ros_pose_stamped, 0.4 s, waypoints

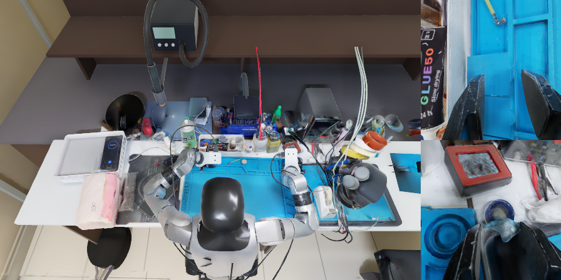R 345 -326 37, 73 -40 -56, -20 -90 38, 32. L 342 33 33, 29 -57 -77, -93 2 -36, 29. Camera -198 23 982, 57 3 -82, 2 -100 -2
right_pose: {position: {x: 0.3449, y: -0.3257, z: 0.0373}, orientation: {x: 0.883, y: -0.012, z: 0.415, w: 0.221}}
right_gripper: {position: 0.0324}
left_pose: {position: {x: 0.3420, y: 0.0332, z: 0.0333}, orientation: {x: 0.618, y: -0.708, z: 0.331, w: 0.085}}
left_gripper: {position: 0.0293}

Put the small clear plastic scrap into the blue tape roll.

right_pose: {position: {x: 0.3491, y: -0.3287, z: 0.0371}, orientation: {x: 0.881, y: -0.012, z: 0.418, w: 0.222}}
right_gripper: {position: 0.0222}
left_pose: {position: {x: 0.3433, y: 0.0334, z: 0.0287}, orientation: {x: 0.618, y: -0.708, z: 0.330, w: 0.085}}
left_gripper: {position: 0.0297}
